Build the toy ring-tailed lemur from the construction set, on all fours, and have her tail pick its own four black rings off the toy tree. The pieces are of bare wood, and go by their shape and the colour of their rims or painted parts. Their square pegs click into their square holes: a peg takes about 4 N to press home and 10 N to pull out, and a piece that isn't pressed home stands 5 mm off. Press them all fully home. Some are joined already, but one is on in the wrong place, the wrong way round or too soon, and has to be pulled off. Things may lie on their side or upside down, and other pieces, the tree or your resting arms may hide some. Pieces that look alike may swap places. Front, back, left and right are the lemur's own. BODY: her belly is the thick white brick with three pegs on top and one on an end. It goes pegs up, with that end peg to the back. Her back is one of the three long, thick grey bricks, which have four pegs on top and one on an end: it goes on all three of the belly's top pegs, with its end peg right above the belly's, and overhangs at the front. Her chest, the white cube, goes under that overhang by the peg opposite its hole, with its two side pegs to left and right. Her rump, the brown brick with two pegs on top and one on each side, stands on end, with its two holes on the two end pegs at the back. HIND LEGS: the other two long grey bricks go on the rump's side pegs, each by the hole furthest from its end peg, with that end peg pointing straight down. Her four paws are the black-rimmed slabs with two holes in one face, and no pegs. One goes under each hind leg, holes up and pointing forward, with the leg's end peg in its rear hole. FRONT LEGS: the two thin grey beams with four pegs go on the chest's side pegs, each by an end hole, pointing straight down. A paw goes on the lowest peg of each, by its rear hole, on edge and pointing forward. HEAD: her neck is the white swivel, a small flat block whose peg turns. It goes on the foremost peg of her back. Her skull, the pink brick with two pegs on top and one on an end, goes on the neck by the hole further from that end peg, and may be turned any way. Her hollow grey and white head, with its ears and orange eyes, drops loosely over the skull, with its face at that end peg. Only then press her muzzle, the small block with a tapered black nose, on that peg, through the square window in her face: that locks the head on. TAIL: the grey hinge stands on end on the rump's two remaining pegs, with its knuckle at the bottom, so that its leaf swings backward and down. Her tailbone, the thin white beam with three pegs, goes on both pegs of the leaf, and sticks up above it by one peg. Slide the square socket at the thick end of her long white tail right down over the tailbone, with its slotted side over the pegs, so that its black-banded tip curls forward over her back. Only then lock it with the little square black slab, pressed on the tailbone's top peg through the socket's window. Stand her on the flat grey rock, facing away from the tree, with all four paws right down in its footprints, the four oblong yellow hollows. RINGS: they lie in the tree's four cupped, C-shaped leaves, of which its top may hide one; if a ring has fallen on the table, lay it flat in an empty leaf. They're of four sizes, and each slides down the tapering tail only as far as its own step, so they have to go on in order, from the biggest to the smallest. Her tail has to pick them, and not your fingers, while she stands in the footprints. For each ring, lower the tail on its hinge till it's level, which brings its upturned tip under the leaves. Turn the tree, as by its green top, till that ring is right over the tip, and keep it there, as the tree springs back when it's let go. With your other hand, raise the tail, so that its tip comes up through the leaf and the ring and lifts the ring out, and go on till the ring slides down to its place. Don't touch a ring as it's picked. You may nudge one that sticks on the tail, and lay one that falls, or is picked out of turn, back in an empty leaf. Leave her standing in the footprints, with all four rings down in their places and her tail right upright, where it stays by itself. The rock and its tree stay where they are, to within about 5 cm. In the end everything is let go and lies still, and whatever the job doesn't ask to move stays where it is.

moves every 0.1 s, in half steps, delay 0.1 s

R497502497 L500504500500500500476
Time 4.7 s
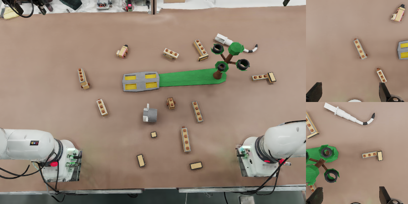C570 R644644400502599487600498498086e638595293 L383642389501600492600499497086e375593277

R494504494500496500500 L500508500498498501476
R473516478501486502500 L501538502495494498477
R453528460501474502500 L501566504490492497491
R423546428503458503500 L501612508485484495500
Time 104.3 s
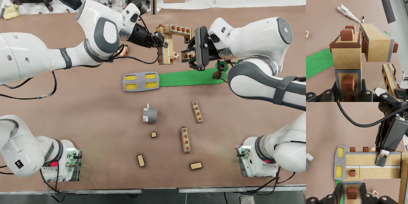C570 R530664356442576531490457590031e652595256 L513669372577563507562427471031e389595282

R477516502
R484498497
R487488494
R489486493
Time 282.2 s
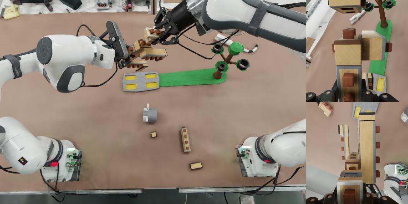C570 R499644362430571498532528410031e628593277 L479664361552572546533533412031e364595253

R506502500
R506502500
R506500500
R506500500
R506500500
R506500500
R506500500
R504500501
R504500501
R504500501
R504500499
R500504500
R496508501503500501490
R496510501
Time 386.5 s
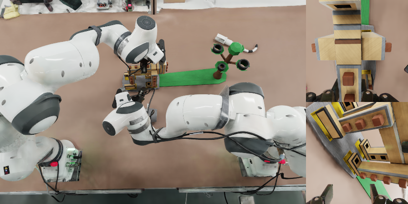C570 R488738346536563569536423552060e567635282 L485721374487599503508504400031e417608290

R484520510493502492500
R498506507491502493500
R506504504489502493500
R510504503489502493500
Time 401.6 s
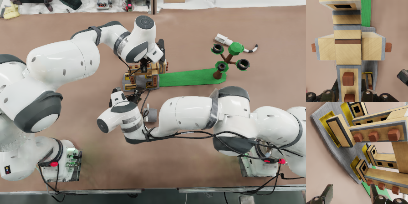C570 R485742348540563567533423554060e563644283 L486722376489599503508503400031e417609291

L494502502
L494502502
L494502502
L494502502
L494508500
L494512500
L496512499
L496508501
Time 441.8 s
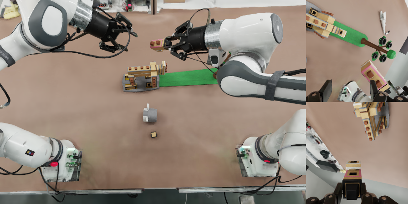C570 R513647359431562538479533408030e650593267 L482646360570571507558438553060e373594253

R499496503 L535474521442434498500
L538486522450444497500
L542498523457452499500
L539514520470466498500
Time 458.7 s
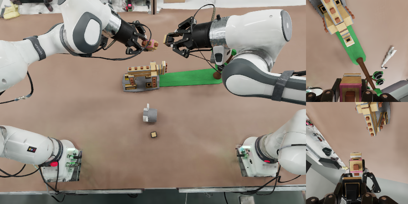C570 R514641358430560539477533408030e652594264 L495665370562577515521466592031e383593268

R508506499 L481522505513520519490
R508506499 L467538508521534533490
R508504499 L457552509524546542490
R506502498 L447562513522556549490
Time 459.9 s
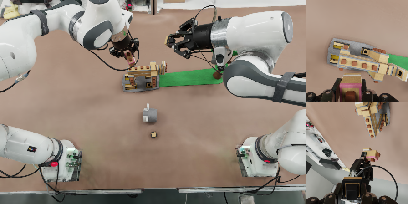C570 R516642358431560539477533408030e653594263 L472689372511599508595487529031e387595280

L487582522491536522490
L497576516492522514490
L503566514495512508490
L509542514497506503490
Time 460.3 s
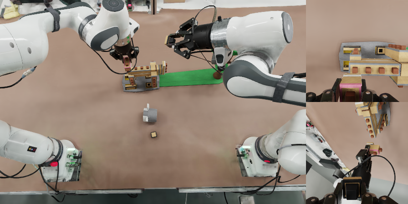C570 R516642358431561539477534409030e653594263 L468702374500600503599500511031e389597288

L511524513
L510510511
L509502512
L508500510
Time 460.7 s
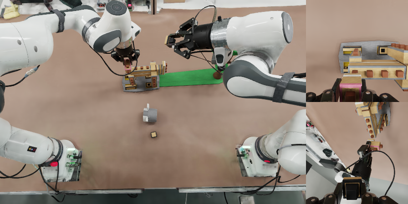C570 R516642358431561539477534409030e653594263 L468706374499600502600501510031e390598291

L508500510
L508500510
L508500510
L508500510
L508502510
L508502510
L506502511
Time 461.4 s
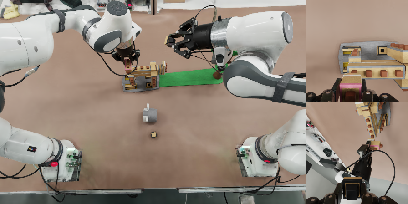C570 R516642358431560540477534409030e653594263 L469706374499600503600501508031e390598291

L503502509
L503502508
L502500506
L502500506
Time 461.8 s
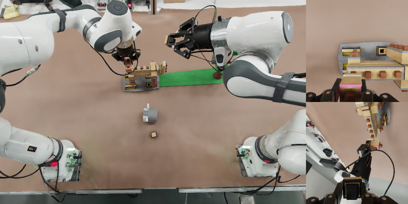C570 R516642358431560540477534409030e653594263 L469706375499600502600501508031e390598292

L502500506
L501500504
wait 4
L500506500
L497512499502498499490
L497518499
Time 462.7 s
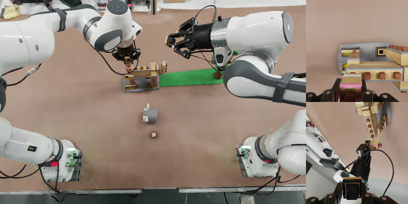C570 R516642358431560540477534409030e653594263 L469706376499600502600501509031e390598293

L497520497
L496518495
L495514493
L494510494
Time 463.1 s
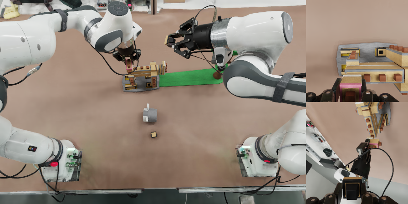C570 R516642358431560540477534409030e653594263 L469708376500600502600500508031e390599294

L494506494
L494504494
L494500496
L495496498
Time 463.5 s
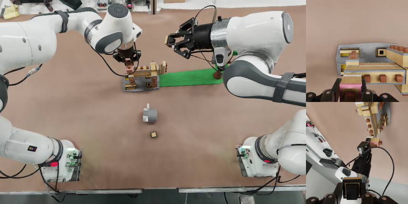C570 R516642358431560540477534409030e653594263 L469709375500600502600500509031e390599294

L495494498
L495492498
L495492498
L495492498
L495492498
L495492498
L495492498
L495494498
L495494498
L495496498
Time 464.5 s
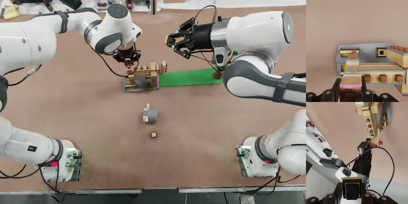C570 R516642358431560540477534409030e653594263 L469709375500600503600500509031e390599294

L497498499
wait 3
L497504499
L497508499501498502490
L497508499
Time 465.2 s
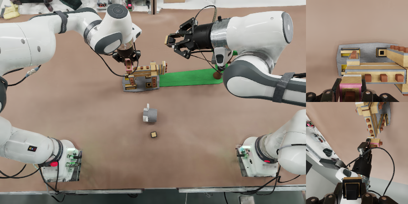C570 R516642358431560540477534409030e653594263 L469709375500600503600500510031e390598293

L500506500
L502504499
hold
hold
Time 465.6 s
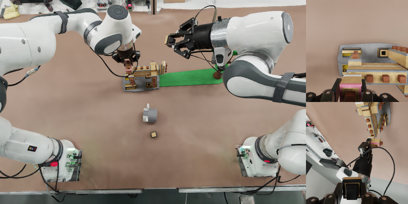C570 R516642358431560540477534409030e653594263 L468710375499600504599501510031e390598293

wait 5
L503504501
L503508501
L502508499
L504506499
L504504501
L504504501
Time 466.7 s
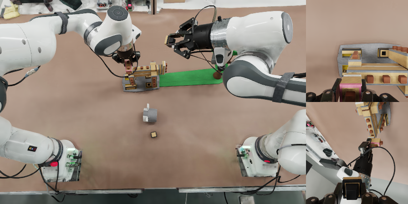C570 R516642358431560540477534409030e652594263 L468710375499600504599501510031e390598293

L504504501
L504504501
L504504501
L504502501
L504502501
L503502501
L503502501
L503502501
L503502501
L503502501
L503502501
L503502503
L503502503
L503502503
L501502504
L501502504
L501502504
L501502504
L501502504
L501502504
L503502503
L503502503
L505500502
L503498503
L503498503
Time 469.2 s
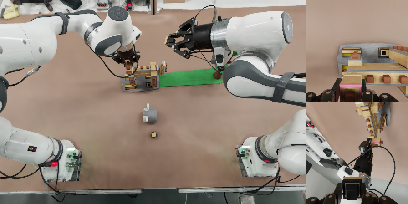C570 R516642358431560540477534409030e652594263 L468711375499600504599501510031e390599294

L503498503
L503500503
L503500503
L503502503
L503504503
L503506501
L503506501
L503506501
L501506502
L500506500
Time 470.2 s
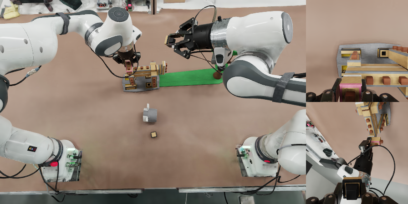C570 R516642358431560540477534409030e652594263 L469712375499600504599501510031e390599294

L500506500
L500504500
hold
hold
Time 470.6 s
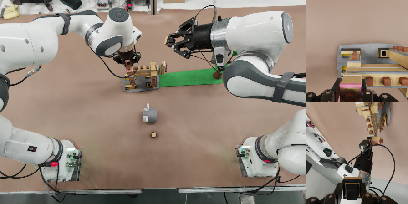C570 R516642358431560540477534409030e652594263 L469713375499600504599501510031e391599295

hold
L500510500
L499516498
L499518498
L499520496
L499522496
L498524494497502499490
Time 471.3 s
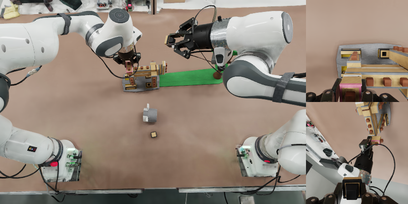C570 R516642358431560540477534409030e652594263 L469713375499600504599501510031e391599295

L497526492
L497526492
L497528491496500501490
L497528491
L497528491
L497528491
L497528491
L497528491
L497528491
L497528491
L497528491
L497528491
L497528491
L497528491
L497528491
L498520494
L499512496497500499490
L499504498499500498490
L500496500
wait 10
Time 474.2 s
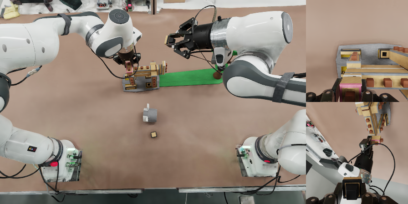C570 R516642358431560540477534409030e652594263 L469714375499600504599501510031e391599295

hold
hold
hold
hold
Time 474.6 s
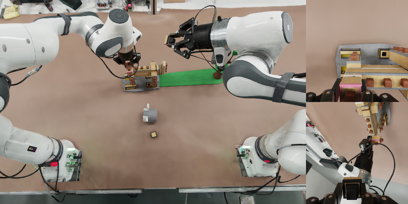C570 R516642358431560540477534409030e652594263 L469714375499600504599500511031e391599295

L500498500502502499528
L500498500502502499528
L499498498501500502528
L497498497501500502521
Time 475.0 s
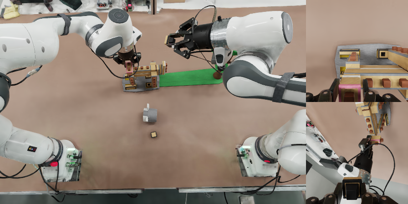C570 R516642358431560540477534409030e652594263 L469714376500600504600499510044e391599295

L494500494499500503509
L494500494
L494500494
L494500494
L493500492
L491500493
L491500493
L491500493
L492500495
L491500493
L491500493
L491500493
L491500493
L491500493
L491500493
L492500495
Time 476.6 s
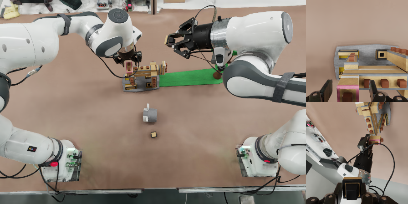C570 R516642358431560540477534409030e652594263 L470713376501600504600499510059e391599295

L494500494
L496500495
L497500497
L497502497
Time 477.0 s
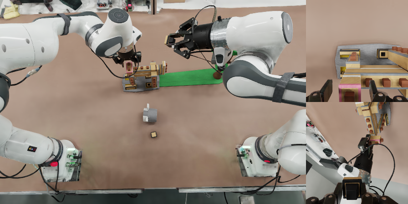C570 R516642358431560540477534409030e652594263 L469713375500600504600500510059e391599295

L499502496
L499502496
L499502496
L497502497
L497502497
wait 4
L499498498
L499494498
L499476498
L501458497
L507432489
L511412483
L530412455500504500528
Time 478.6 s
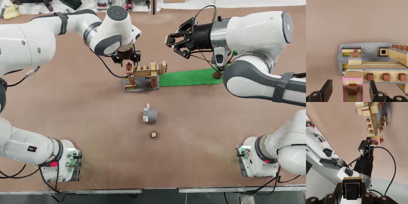C570 R516642358431560540477534409030e652594263 L468708374499600503600500510059e390598291

L546422428500508500528
L567460391500512500527
L582494364501514502515
L584542352501514502500
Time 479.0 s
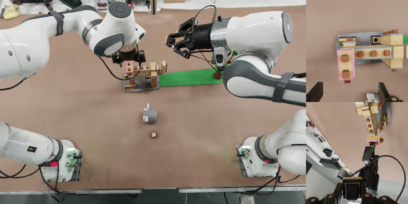C570 R516642358431560540477534409030e652594263 L475698362499600503600501505085e389596283

L581576349501510502500
L577608361500508500500
L574628377502508499500
L568640401502506499500
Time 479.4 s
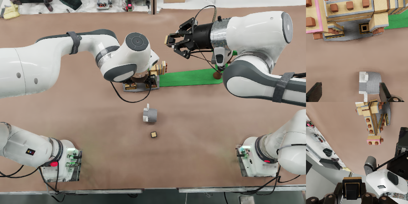C570 R516642358431560540477534409030e652594263 L486707338497600503600503497086e392596280

L569648415499506498500
L562632441
L554612461
L543576484
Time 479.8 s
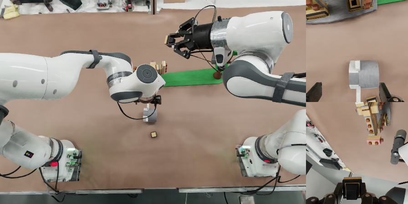C570 R516642358431560540477534409030e652594263 L491726324496600503600504493086e397598286

L535548498
L531524508
L531512508505498496500
L531508508505500496500
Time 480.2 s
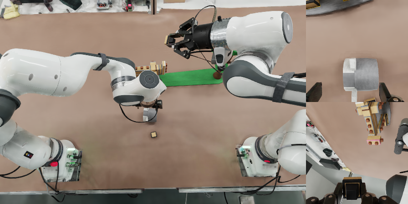C570 R516642358431560540477534409030e652594263 L493733322496600501600504493086e400601291

L530508506505498496500
L530508506505498496500
L530508506
L530508506
L528508507
L528508507
